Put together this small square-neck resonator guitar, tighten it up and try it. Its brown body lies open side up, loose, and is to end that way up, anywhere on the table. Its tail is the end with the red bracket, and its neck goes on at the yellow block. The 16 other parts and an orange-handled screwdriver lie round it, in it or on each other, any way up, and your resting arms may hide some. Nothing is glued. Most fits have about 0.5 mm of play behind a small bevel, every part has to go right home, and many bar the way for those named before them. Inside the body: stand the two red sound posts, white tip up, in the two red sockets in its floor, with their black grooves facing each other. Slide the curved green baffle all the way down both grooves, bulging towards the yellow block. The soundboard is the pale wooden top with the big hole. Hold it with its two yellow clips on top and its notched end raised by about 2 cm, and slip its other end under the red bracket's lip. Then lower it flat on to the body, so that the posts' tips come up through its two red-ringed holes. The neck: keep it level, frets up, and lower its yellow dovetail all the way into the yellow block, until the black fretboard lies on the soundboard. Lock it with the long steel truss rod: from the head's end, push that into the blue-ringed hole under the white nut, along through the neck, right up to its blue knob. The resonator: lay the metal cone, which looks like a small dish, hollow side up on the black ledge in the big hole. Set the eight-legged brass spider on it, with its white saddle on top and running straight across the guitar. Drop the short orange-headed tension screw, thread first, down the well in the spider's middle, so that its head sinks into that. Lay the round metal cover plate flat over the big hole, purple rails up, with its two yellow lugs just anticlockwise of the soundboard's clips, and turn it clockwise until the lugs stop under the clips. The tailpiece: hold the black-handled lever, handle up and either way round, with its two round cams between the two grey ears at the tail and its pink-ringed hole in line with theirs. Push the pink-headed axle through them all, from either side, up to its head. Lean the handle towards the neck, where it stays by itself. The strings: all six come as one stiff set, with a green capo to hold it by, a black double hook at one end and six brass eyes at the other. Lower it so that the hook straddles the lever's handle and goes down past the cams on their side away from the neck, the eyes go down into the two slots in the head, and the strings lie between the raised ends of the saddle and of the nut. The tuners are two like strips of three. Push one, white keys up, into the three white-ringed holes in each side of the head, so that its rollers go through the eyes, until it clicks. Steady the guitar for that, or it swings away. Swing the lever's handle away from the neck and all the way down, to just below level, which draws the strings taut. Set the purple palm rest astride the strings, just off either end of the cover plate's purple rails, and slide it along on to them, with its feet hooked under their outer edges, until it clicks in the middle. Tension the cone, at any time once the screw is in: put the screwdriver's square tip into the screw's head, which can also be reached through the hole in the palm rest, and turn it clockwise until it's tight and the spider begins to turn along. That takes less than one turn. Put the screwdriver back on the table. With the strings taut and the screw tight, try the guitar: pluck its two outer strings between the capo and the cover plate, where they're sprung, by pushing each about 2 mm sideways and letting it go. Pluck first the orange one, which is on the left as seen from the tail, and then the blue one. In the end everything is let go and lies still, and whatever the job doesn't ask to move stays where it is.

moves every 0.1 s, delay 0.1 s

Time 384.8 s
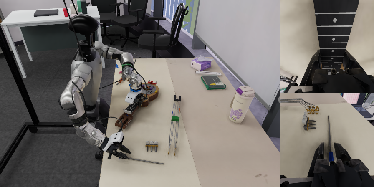C536 R488687390583553485482500402025e432625408 L493690476499600500411499545044e480633515

R503497498
hold
hold
hold
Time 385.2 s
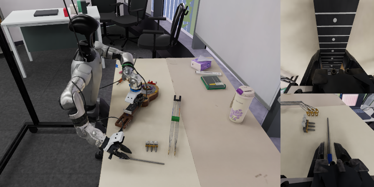C536 R488687389584552484482499402025e432625408 L493690476499600500411499545044e480633515

hold
R508503498
R514506497
R513507496
R509509497
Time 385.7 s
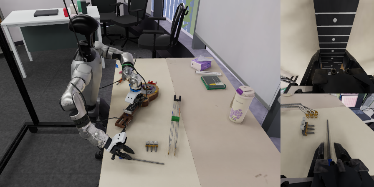C536 R492687388584551484481500402025e432627408 L493690476499600500411499545044e480633515

R508508498
R508508499
R507507499
R504505499e496509501
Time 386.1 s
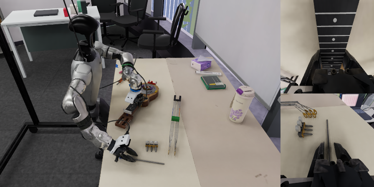C536 R496689387584552483481499402025e433630408 L493690476499600500411499545044e480633515

R504505500e495509501
R506503500
R510501499
R506502499
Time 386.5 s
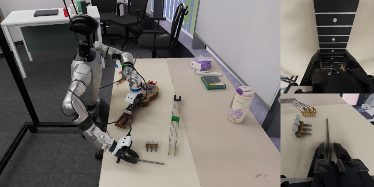C536 R497691387584552483481499402025e432633408 L493690476499600500411499545044e480633515

R503502500
hold
R501501502
R501500502
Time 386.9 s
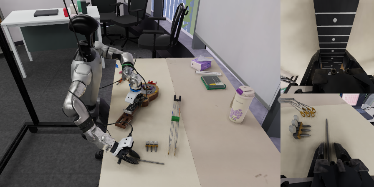C536 R498691386584552484481499402025e432634408 L493690476499600500411499545044e480633515

R501500502
R501500502
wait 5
R500500500500499500475
R500500500500499500475
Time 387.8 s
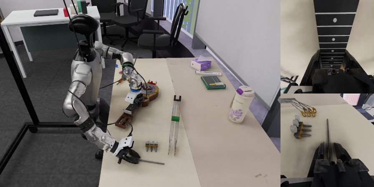C536 R498691387584552484482499402013e432634408 L493690476499600500411499545044e480633515

R500500499500500500488
hold
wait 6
R497489504499496498496
R494477507499493496496
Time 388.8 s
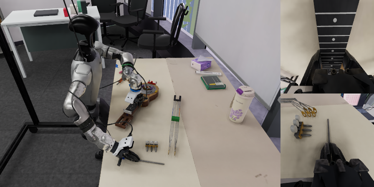C536 R497691387584552485483499401005e432633408 L493690476499600500411499545044e480633515

R491471514499487493496
R492471519499483489496
R490475524498480489496
R488475525497479490496
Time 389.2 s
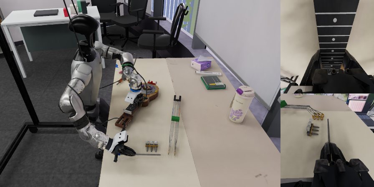C536 R492683392589546499500498400005e430628408 L493690476499600500411499545044e480633515

R488477527496477491496
R486480528495477492496e492495500
R485483528494477493496
R484485527494477494496
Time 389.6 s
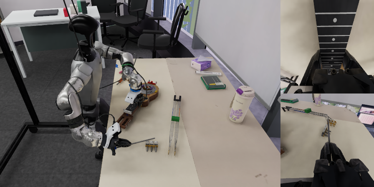C536 R487677401589540520525492404005e428625408 L493690476499600500411499545044e480633515

R484488528494476495496
R481493527493477496496
R479498527493477498496
R477501526493477499496
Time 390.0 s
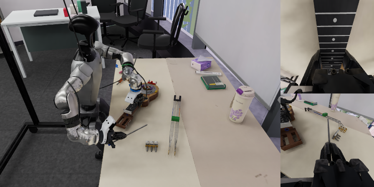C536 R482673410583536542551483416005e426625408 L493690476499600500411499545044e480633515

R475508525493477501496
R474511525493477502496
R476515523493479502496
R479516520494481503496
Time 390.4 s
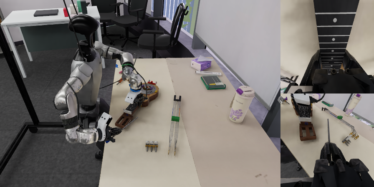C536 R475676418569541559571476434005e426626408 L493690476499600500411500545044e480633515

R482516517496485503496
R485514513496488503496
R487513511497490503496
R490511509498492502496
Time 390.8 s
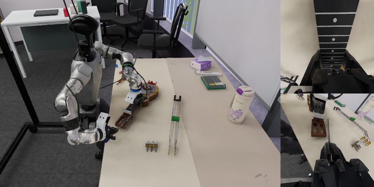C536 R471680423558545567581474447005e426629408 L493690476499600500411500545044e480633515

R491510508499494502496
R491509506499495503496
R492509506499495503496
R493509506499495502496
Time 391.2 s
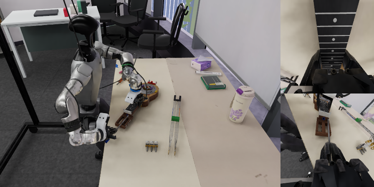C536 R470682425553547570585473454005e426631408 L493690476499600500411500545044e480633515

R493508505499496502496
R494505503499497502496
R495503502
R496502501e495501501
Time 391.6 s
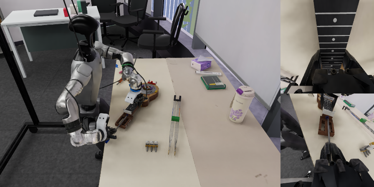C536 R469684426550548572586473457005e426632408 L493690476499600500411500545044e480633515

R497501501e495501501
R498500501
hold
hold
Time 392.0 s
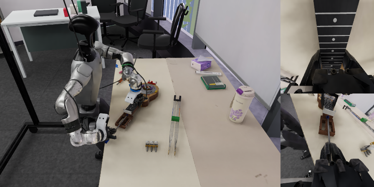C536 R468684426550549572587474458005e425632408 L493690476499600500411500545044e480633515

hold
R499500502
R500500504
R501500505501501500496
R502500505
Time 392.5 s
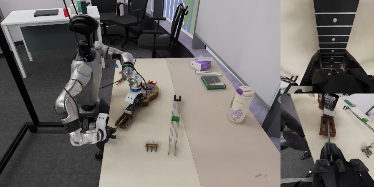C536 R468684428550548572587474457005e425632408 L493690476499600500411500545044e480633515

R502500503
hold
hold
hold
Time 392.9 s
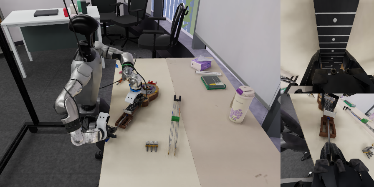C536 R468684428550548572586475456005e425631408 L493690476499600500411500545044e480633515

hold
R501500500
R502500501
R502500502
R502500503
R502500503
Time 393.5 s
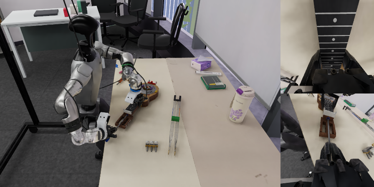C536 R469684429550548572586475456005e425631408 L493690476499600500411500545044e480633515

R502500503
R502499504
R502499505
R503500506
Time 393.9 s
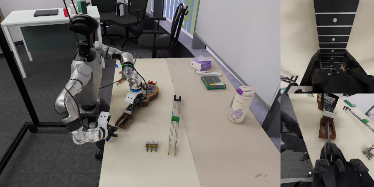C536 R470684430550548572586474457005e425631408 L493690476499600500411500545044e480633515

R503500507
R504500508
R503500506
R503500506
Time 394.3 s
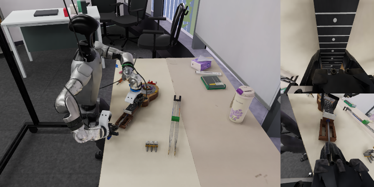C536 R471684432550548572586475456005e426630408 L493690476499600500411500545044e480633515

R503500506
R504500508
R503500506
R503500506
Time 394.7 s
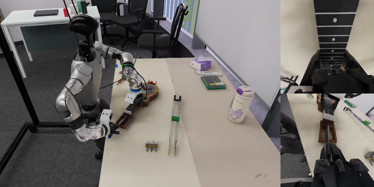C536 R472684434550548572586475456005e426629408 L493690476499600500411500545044e480633515

R503500507
R504500508
R503500506
R503500506
